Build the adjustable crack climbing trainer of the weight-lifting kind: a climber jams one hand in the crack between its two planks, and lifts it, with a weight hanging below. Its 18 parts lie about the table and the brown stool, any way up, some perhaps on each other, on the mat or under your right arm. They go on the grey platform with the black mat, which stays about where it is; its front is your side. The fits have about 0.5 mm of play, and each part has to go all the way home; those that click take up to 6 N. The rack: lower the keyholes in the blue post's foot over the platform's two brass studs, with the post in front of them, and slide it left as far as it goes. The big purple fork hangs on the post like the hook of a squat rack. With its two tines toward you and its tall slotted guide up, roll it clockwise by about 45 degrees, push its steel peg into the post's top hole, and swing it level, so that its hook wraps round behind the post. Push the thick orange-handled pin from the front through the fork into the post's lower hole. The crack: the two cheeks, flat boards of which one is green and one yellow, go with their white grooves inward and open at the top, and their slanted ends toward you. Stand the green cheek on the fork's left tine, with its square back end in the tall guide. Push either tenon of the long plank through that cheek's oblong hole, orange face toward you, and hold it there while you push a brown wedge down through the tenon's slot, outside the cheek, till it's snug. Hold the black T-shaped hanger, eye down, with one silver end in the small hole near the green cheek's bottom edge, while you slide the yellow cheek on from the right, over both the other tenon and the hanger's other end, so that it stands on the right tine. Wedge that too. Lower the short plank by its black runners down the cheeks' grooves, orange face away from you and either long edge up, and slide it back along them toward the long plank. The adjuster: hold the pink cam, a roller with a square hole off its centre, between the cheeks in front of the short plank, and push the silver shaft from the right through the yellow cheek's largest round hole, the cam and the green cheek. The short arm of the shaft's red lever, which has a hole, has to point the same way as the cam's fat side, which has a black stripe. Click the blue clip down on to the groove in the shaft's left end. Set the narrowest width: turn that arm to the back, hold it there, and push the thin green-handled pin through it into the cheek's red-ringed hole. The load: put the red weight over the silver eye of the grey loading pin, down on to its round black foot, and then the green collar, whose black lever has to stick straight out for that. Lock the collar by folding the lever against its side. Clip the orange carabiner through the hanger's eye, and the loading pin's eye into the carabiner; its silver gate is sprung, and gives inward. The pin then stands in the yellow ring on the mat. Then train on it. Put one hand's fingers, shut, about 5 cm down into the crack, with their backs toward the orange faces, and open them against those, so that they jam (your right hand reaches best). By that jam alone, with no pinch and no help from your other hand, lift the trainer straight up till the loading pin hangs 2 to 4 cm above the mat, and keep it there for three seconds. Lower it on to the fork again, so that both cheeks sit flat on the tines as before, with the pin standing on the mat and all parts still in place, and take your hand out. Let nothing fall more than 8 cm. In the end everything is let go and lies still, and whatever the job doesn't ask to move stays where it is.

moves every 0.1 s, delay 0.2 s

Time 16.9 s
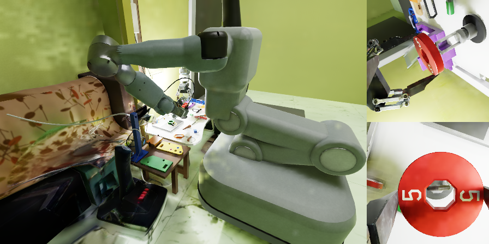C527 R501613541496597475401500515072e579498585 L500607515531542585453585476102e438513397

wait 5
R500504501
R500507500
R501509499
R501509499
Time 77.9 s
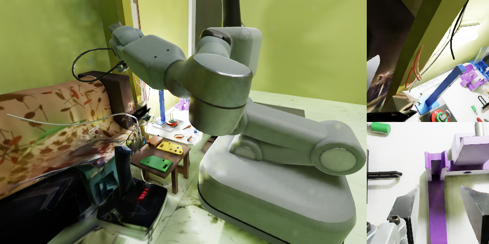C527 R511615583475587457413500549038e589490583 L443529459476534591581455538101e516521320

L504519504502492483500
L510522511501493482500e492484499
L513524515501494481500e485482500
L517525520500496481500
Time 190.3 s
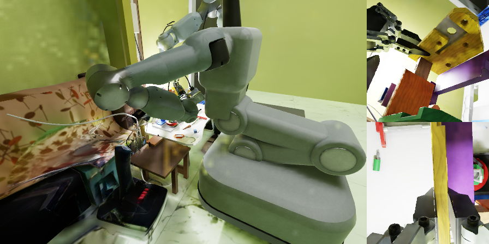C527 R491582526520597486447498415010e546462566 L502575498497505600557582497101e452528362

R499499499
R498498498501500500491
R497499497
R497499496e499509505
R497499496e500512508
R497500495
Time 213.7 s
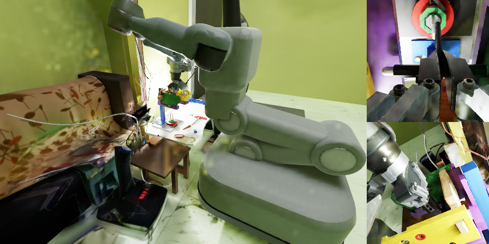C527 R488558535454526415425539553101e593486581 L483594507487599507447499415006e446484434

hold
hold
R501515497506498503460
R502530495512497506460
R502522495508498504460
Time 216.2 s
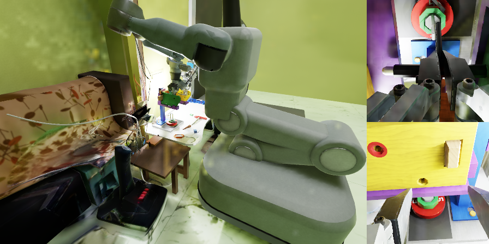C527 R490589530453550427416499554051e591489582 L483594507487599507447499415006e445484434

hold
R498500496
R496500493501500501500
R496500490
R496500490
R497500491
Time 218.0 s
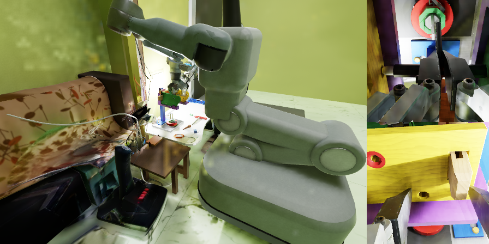C527 R486589523452550428416497554051e587489583 L483594507487599507447499415006e445484433

R498500497
R499499497
R499498497
R499498497
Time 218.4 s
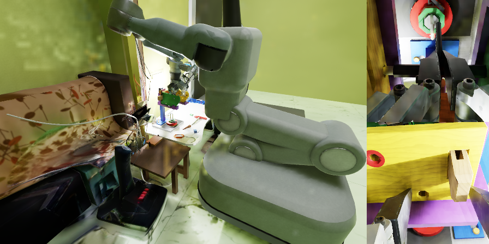C527 R485590522452550428416498554051e586489583 L482594507487599507447499415006e445484433

R499498497
R499498497
R499498497
R499498497
R499498497
R499498497
R499498497
R499498497
R499498497
R498498496
R498498495
R497498494
R497497493500501500500
R497497494 L502500501
R499496494 L502500501
R499497496
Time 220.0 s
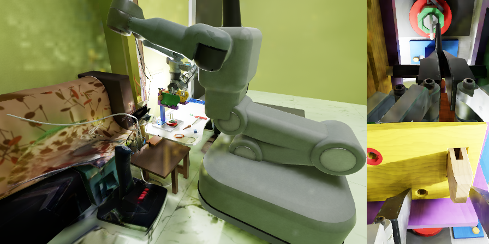C527 R485590522452551429416498555051e585489583 L482594507487599506447499415006e445484433

R499498498
R499498499
R499498499
R499498499
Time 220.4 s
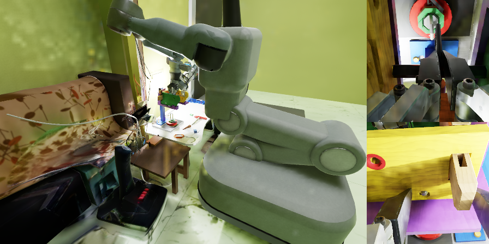C527 R485589521452551429416498555051e586489583 L482594507487599506447499415006e445484433

R499498499
R499498499
R499498499
R499498499
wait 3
R503499505 L501500500500500500514
R508499512 L501500500500500500514
R510501517 L500494500500500500511
R511504520 L500487500
R510503518 L500480500
R509504516 L499478500
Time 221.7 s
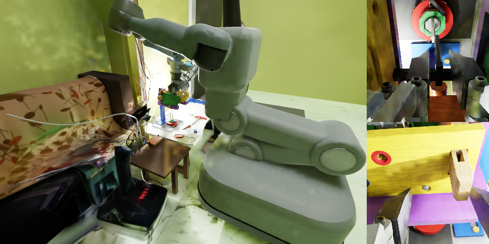C527 R487588524452550428416498554051e589489582 L484594507488599506447499415018e446484433

R508504513 L499480500
R506504509 L498488500
R503503505 L498490500
R502503503 L498489499
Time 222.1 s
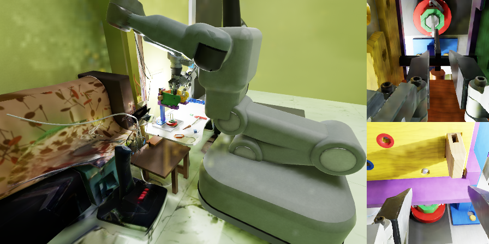C527 R490588529452550428416497554051e593491582 L484587506488599507447499415018e446480432

R502504503 L498488500e505486498
R502504503 L498490500e505485498
R502504503 L497491500
R502504502 L499492500
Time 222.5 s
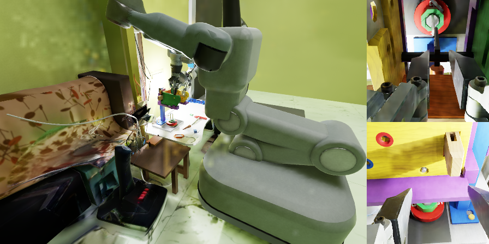C527 R490588529452550428416497554051e594491582 L485584506488599507447499415018e447478431

R502503502 L499492500
R502502502 L499493500
R502502502 L498495500e503492499
R502503502 L498496500e503493499
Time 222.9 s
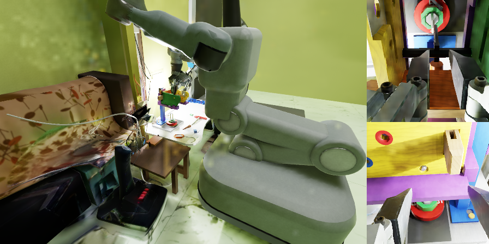C527 R490588529452550428416497554051e594491582 L485582506488599507447499415018e448475431

R502503502 L497497501
R502503502 L498498501
R502503502 L498498500
R501503502 L498498500
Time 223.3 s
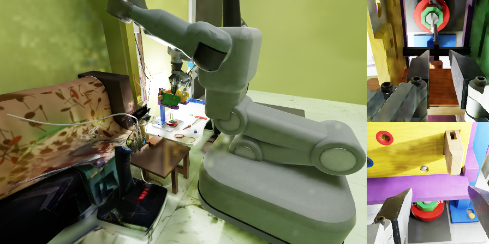C527 R490588529452550428416497554051e594491582 L485581506488599507447499415018e448474430

R501502501 L498498501
L498498501
L498498500
L498498500
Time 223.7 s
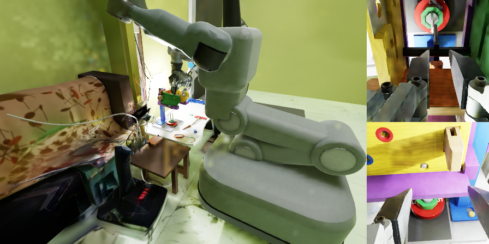C527 R490589530452550428416498554051e595491582 L485581506488599507447499415018e448473430

L498498501
L498498501
L498498500
R512508501501503498479 L500487498504501499500
R524517503502507496479 L502476495508503498500
R529519501501509496485 L502471493510504498500
R526519495500507498500 L504472492510505498540
R523521491500506499500 L504471492510505498540
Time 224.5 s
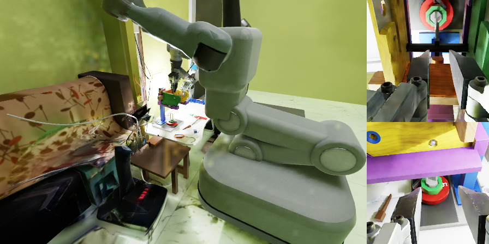C527 R497594532450555433420499560033e605497579 L486576505490599514445506417018e447472422

R521522490500506499500e560574459 L503471493510505499540
R516518490499508501500 L503472493510504499540
R518521487500506500500 L504472493510504498540
R520524483500506499500 L503472493509505498531
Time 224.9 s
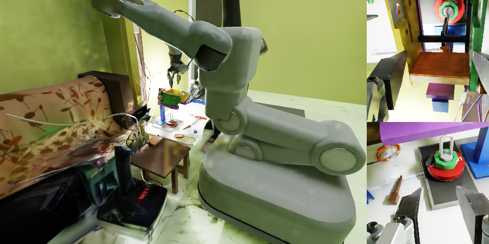C527 R507604529445557439426500567031e628521567 L488566501495596528440519422064e446471406

R517524481500505499500 L503471493510505499516
R515524478499504499500 L503471493510504498506e501515460
R514522479499504500500 L503474493509504498500e501516464
R510514486 L501483496506502499500
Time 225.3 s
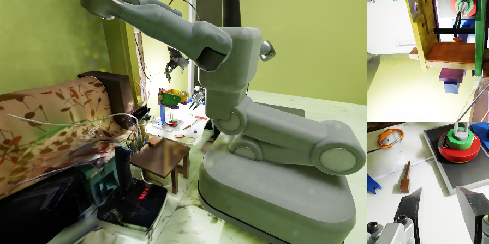C527 R514614523441558444431500573031e637526558 L490555499501591541436532430101e447473390

R506512488499502500500 L500492499
R503512489 L499497500
R504512487500501501500 L498497500
R503509491500502501500 L498497500
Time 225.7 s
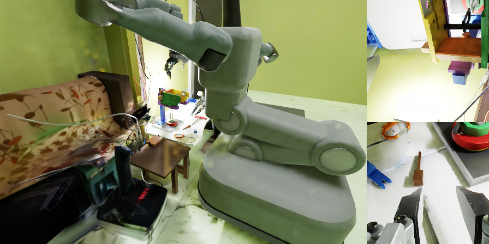C527 R517621517438557446434500575031e640529554 L491550497504589546435537434101e447477382

R503508493 L497497500
R502506494 L497497501
R501505496 L497497501
R501505497 L498497501
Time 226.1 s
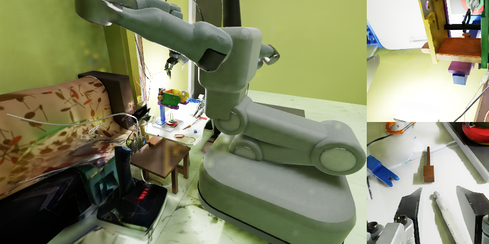C527 R518624514437557447436500577031e641531552 L491550497504589546435537434101e447477382

R502505497500501501500 L498497501
R502505497 L497498501
R502505496 L497498501
R501503499 L497497501
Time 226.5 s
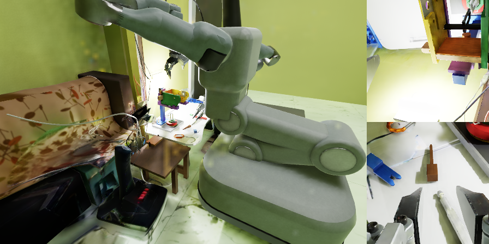C527 R519626512436556448436499577031e641532551 L491550497504589546435537434101e447477382

L498498500
L498498500
L498498500
L497497501
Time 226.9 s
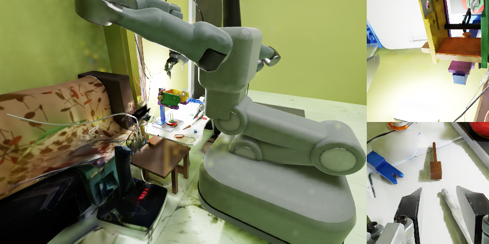C527 R519627511436556448436499577031e641533550 L491550497504588547434537434101e447477382

L497497501
L497498501
L498498500
L498498500
L498498500
L498498500
L498498500
L498499500
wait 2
R491508491
R481517483
R482514484
R486510489
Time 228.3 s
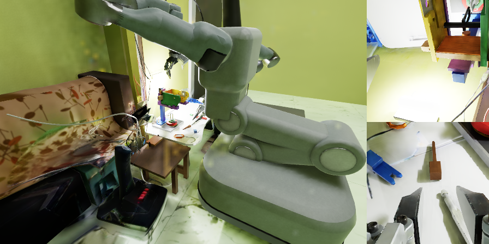C527 R517629510436557448436499577031e641536550 L491549497503588547435537434101e447477381

R488511490
R490509491
R493505494
R497503498500500500470
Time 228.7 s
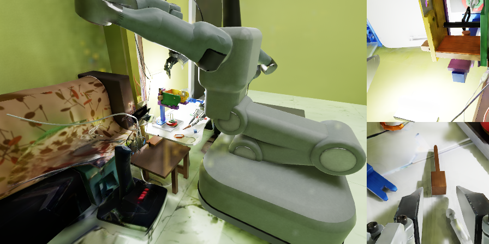C527 R511634505436556448436499577031e638546547 L491549497503588547435537434101e447477381

R499501498500500500470
R500501499500500500481
R500501499500500500488
R500500499500500500488
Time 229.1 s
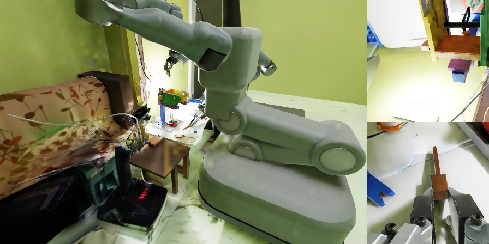C527 R510635504436556448436499577013e637548546 L491549497503588547435537434101e447477381

R500500499500500500488
R500496499
R500493499
R500483500
R500475500
R504484513509497500490
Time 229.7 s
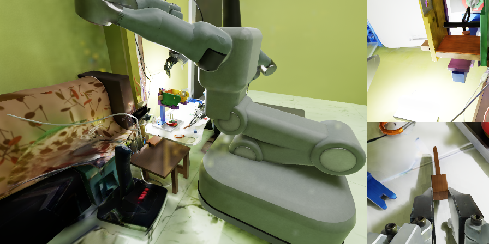C527 R510633504436556448437500577013e637546547 L491549497503588547435537434101e447477381

R508497526517496500490
R508501533519496501490
R507498533519495502490
R504495534519495502490
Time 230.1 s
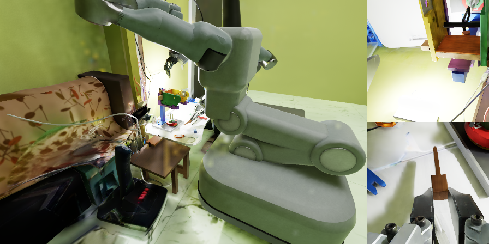C527 R512629512437564455434488574013e638537552 L491549497503588547435537434101e447477381

R502493534518495503490e502480505
R501495520511497502490e503491500
R499493520511497502490
R497490528515495503490
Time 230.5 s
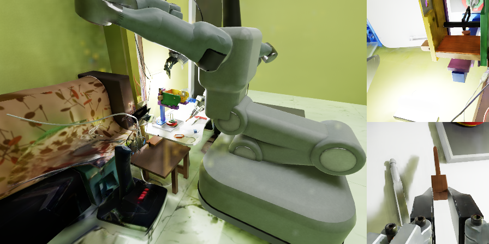C527 R514627525438572468430468564013e639528556 L491549497503588547435537434101e447477381

R496492522511497502490
R496490520511496502490
R494487526515494504490
R494488521511496503490
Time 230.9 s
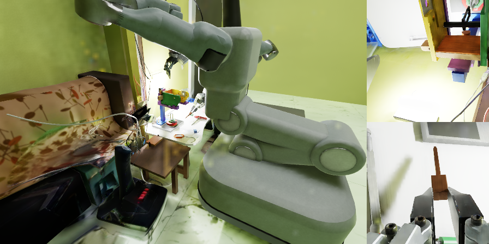C527 R513625535437574477428456554013e639524556 L491549497503588547435537434101e447477381

R493486520511496503490
R491481527515494505490
R487474531517493506490
R486473530517493506490
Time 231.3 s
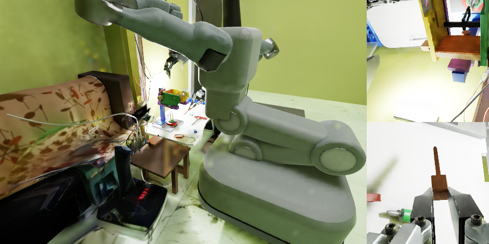C527 R510619545435575487427443538013e640522555 L491549497503588547435537434101e447477381

R484470527517492506490
R484469525517492506490
R482466522517492507490
R481465520516491507490
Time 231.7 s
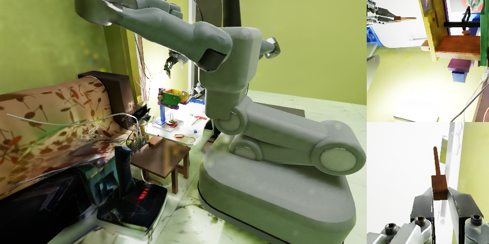C527 R505608557430571498429431514013e642522554 L491549497503588547435537434101e447477381

R481463517516490507490
R480462517516490507490
R487476509509494504490
R495491502503498502490
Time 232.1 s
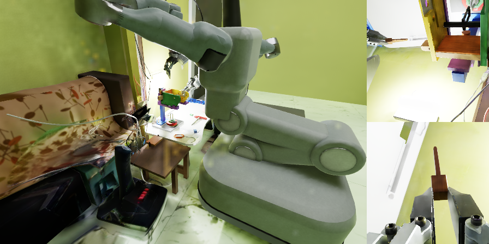C527 R497595565423564504436424487013e642522553 L491549497503588547435537434101e447477381

hold
hold
hold
hold
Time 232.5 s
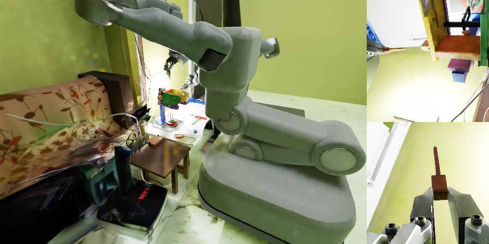C527 R495590567421562504439423481013e642522554 L491549497503588547435537434101e447477381

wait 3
R492485504506496502490
R484469508513491505490
R479459508516488507490
R480460505515488506490
R481460502514488506490
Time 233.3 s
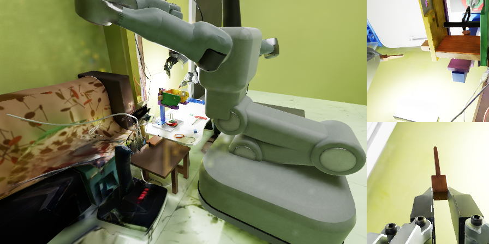C527 R492583568418558504444424467013e641522554 L491549497503588547435537434101e447477381

R481460501514488507490
R482462498515487506490
R483463495514487505490
R484464492514487505490
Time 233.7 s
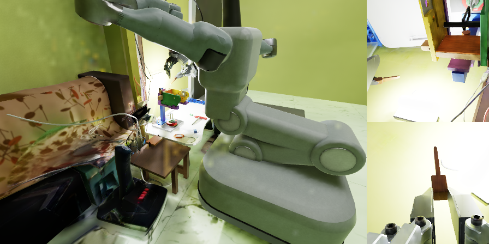C527 R484568568413550500459429443013e639522557 L491549497503588547435537434101e447477381

R486466491514486505490
R487469487513485505490
R488470487513486505490
R490473484513486504490
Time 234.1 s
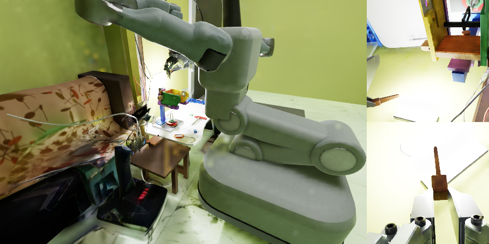C527 R479555563411545491478440423013e635521561 L491549497503588547435537434101e447477381

R491474482512485503490
R493478481512484503490e488486512
R494481482512485503490
R496487480512485501490
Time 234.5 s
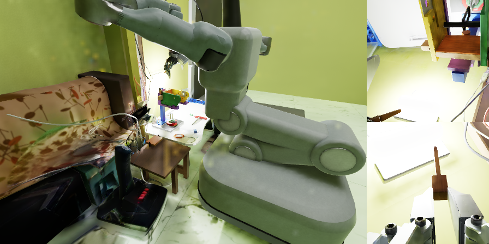C527 R475545555412543479499454411013e631519565 L491549497503588547435537434101e447477381

R497488479512484501490
R498489479512484501490
R500492480511484500490
R501496480511484499490
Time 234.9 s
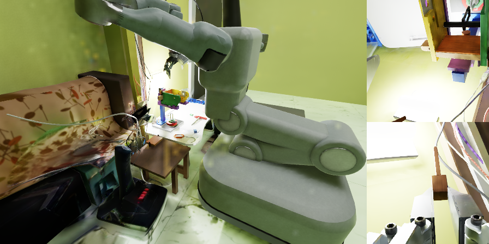C527 R474540546418546467521470407013e626514569 L491549497503588547435537434101e447477381

R502499482511484499490
R503503482511484499490
R504506483511484498490
R504510483511484498490
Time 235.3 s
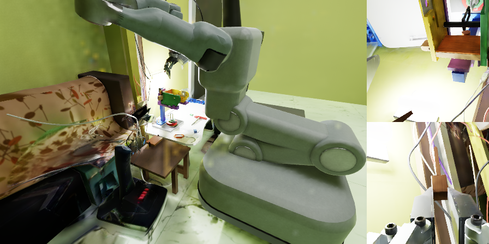C527 R476540537428554456543485411013e620509574 L491549497503588547435537434101e447477381

R504513484511484497490
R506519484510484496490
R506522486510484495490
R506524489510486495490
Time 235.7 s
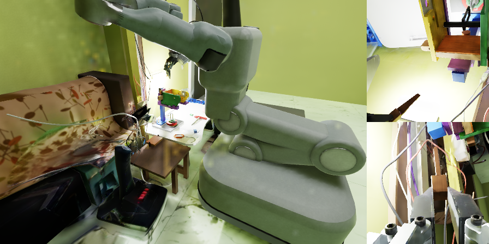C527 R478545530442564450563496422013e612504577 L491549497503588547435537434101e447477381

R504521492508488496490
R504518494506490496490
R501509498504495498490
R501507499503496498490
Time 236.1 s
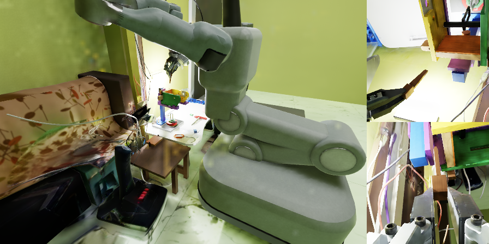C527 R481555526456574449576501436013e603499580 L491549497503588547435537434101e447477381

R502509499503495498490
R501509499503495498490
R501507499503497498490
R501506499503497499490e493489500
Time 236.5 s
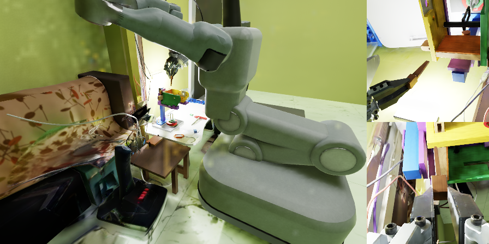C527 R482558525462578450581501441013e599496581 L491549497503588547435537434101e447477381

R501506499502497499490e493488500
R501505499502497499490
R500505500502497499490
R500503500502498499490
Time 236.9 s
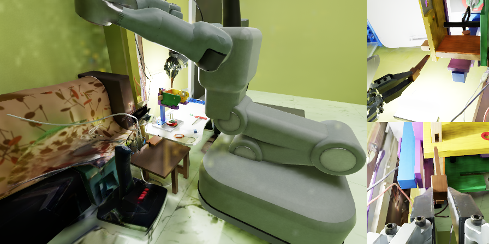C527 R483561525466580451583502445013e597493581 L491549497503588547435537434101e447477381

hold
hold
hold
hold
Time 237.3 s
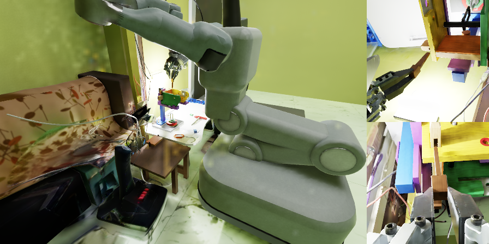C527 R483563525468582452584502446013e595492582 L491549497503588547435537434101e447477381

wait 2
R499502500
R500505500
R500507499
R500507499500500499490
R501504499
R500504499
R500505500e498494499
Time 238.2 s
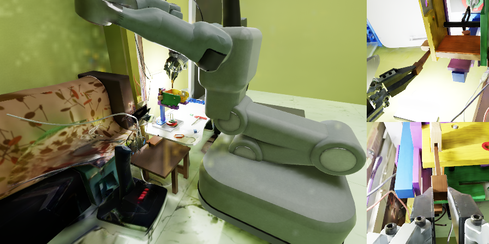C527 R483565525469582452585501447013e594492582 L491549497503588547435537434101e447477381

R500506499e498493499
R500506500
R500503499
hold
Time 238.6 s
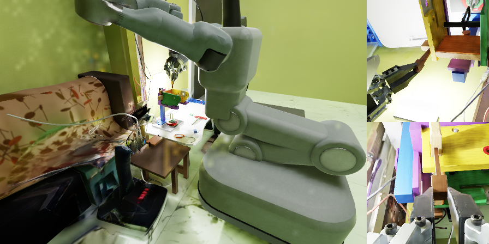C527 R483567525469582452584501446013e593490582 L491549497503588547435537434101e447477381

hold
hold
R500503499
R499506499
R499507499
